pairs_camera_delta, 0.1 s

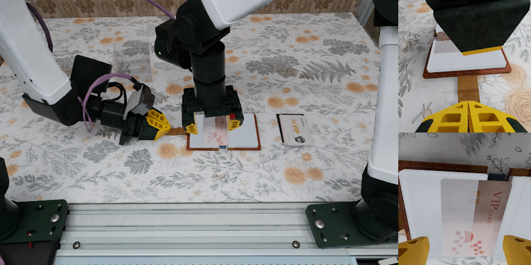R 29 -12 562, 9 66 75, 99 -10 -2, 65. L -76 -10 584, 94 24 25, -5 80 -60, 0. Camera 457, -2 -63 -77

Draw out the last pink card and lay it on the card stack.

R: position x=-6 y=-20 z=-9 rotation rx=-0.6 ry=-16.4 rz=-18.1 grip=+28 | L: position x=-5 y=+11 z=+4 rotation rx=-3.0 ry=-2.5 rz=+0.9
